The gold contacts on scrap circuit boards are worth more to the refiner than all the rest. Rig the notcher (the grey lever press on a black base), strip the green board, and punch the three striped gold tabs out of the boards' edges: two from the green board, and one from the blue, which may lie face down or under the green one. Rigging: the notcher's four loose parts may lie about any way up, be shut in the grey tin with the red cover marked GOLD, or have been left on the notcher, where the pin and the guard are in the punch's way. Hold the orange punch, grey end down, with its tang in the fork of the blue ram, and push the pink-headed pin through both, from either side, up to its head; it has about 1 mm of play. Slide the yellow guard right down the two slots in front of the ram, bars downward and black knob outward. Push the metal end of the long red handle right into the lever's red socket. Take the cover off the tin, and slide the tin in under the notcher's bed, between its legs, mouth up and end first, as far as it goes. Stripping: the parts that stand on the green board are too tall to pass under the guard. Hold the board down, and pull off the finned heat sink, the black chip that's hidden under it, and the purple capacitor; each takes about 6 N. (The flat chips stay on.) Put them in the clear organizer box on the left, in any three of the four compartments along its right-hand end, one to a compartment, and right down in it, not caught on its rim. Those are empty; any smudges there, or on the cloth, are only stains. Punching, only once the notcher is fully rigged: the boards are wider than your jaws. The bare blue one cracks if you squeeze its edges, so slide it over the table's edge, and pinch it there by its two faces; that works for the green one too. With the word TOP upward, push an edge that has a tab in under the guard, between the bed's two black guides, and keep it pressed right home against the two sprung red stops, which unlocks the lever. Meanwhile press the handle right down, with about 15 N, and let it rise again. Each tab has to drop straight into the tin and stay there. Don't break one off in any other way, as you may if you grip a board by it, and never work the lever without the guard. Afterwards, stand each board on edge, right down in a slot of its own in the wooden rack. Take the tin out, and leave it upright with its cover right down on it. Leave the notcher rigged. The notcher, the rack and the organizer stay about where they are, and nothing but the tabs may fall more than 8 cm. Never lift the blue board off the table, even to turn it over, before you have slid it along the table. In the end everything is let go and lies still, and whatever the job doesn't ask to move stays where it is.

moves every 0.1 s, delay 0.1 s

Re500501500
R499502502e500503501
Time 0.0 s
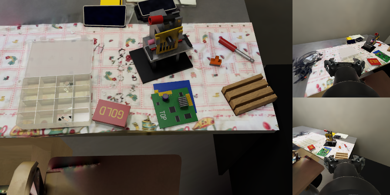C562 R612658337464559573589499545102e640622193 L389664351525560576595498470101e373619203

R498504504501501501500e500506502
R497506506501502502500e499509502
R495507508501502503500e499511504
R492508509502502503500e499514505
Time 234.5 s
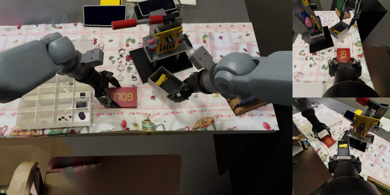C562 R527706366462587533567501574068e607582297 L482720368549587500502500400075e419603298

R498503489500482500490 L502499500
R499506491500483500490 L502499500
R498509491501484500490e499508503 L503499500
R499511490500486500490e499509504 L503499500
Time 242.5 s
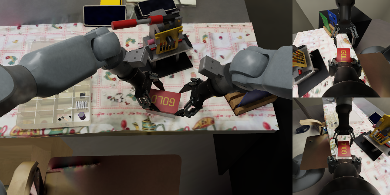C562 R528708356451586513526500596083e608582296 L517713360556582489477503403075e431607303

L503501501
L504501501499500502490e502507501
L502501501e502508501
L504500501500500501490
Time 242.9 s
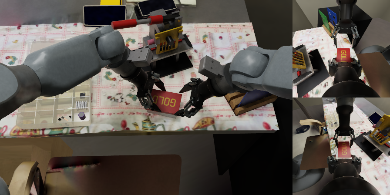C562 R528708356451586513526500596083e608582296 L518713360553584488477501403075e433608304

L503500502500500502490
L503500501499501502490
L502501502500500502490
L501502502501500503490e501505500
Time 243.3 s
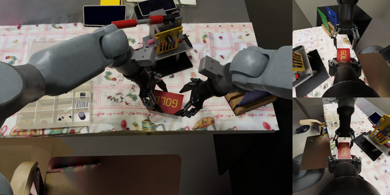C562 R528708356451586513526500596083e608582296 L519714360551585487476499403075e435609304

L501502501e500506500
L503501500500500501490
L500502501
L500502501501500502490
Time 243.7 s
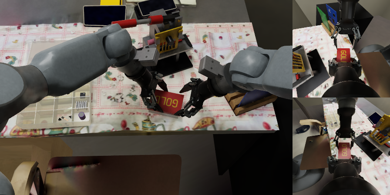C562 R528708356451586513526500596083e608582296 L520714360549586487476499403075e435610304

L500502500
L500502500
hold
hold
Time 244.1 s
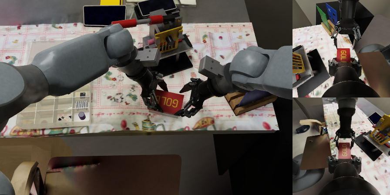C562 R528708356451586513526500596083e608582296 L520714360548587488476499403075e435609304

R505491499 L500501500500500501520
R511481497 L500502500500500501520
R512470490 L494491502500500500517
R510465482 L488479503500500500505
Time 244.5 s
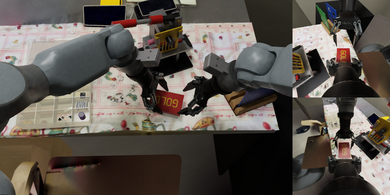C562 R530705355451586513527500596083e610580294 L520715360547587488476499403089e436609304

R506462476 L484465498
R505462473 L485458489
R502477482 L492467485e475483489
R499492494e507500493 L497480487e483493492
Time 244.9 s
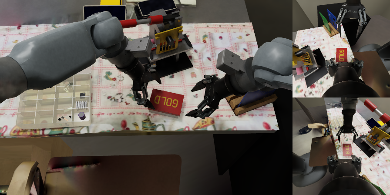C562 R534689346451586514527500596083e618571282 L513701359547588488477499403094e428601301

R500500498e503504499 L500488488
L498489493
L499490495
L499492496
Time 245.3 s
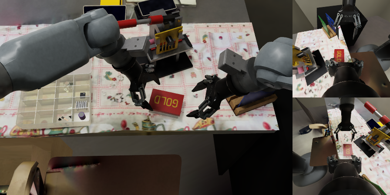C562 R535688346451586514527500596083e619571280 L512696355547587487476499403094e423598299

L500492496
L499492497
L499493497
L500493497
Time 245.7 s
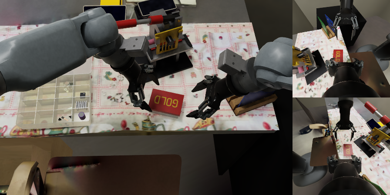C562 R534688345451586513527500596083e619571280 L511694353547587487476499403094e421596298

L501495499
L501497501
L501498501
L501498501
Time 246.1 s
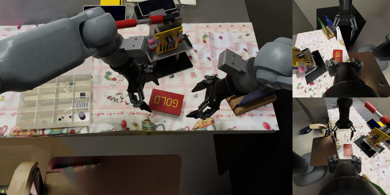C562 R534688345451586513527500596083e619571280 L511693352547587487476499403094e421596298

L501498501
L501498501
L501498501
hold
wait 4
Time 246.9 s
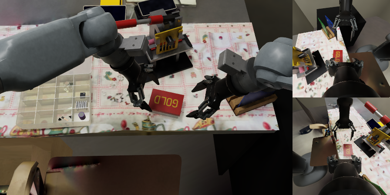C562 R534688345451586513527500596083e619571280 L511693352547587488476499403094e420595297

hold
hold
hold
hold
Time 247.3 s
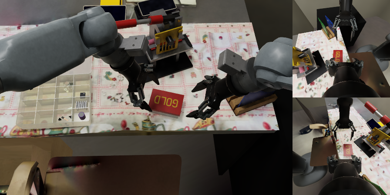C562 R534688345451586513527500596083e619571280 L511693352547587488476499403094e420595297

hold
hold
hold
hold
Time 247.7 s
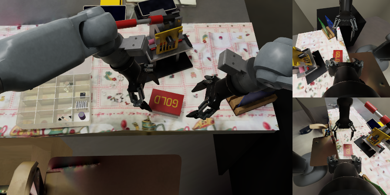C562 R534688345451586513527500596083e619571280 L511693352547587488476499403094e420595297

done
